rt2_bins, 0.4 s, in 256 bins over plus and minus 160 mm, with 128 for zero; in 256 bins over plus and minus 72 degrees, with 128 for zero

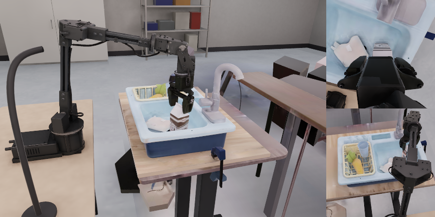R 321 -113 102, -1 0 -100, 33 -94 -1, 51. Camera 108 -716 384, 24 88 -42, 97 -26 1

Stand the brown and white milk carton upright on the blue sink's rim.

0 128 128 118 128 128 128 28
